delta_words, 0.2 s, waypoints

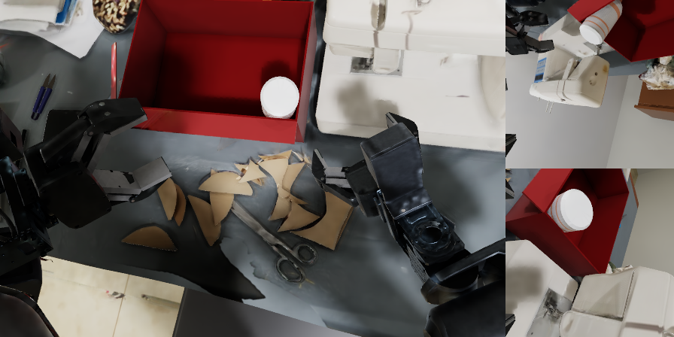R 29 584 185, -36 46 81, 91 -2 41, 101. L -175 403 135, 82 27 51, 9 -93 36, 90. Camera 713, -18 96 23, 98 18 0

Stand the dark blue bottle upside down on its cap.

R right 40 down 22 near 26 tipnear 4 ccw 5 tipright 4 close 1 L right 0 tipaway 0 open 1
